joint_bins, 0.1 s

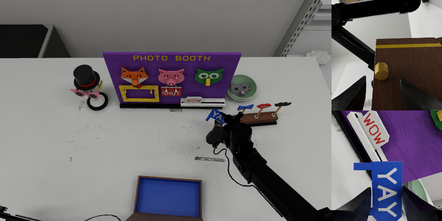R joints 18 85 45 14 5 -54, 422 -198 112, 90 17 -40, 43 -48 77, 37. L joints -103 24 1 29 -25 110, 24 46 152, 20 -98 7, 25 -2 -97, 38. Camera 5 0 908, 49 1 -87, 1 -100 -1

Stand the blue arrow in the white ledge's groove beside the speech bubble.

127 136 126 152 127 105 0 128 128 128 128 128 128 111
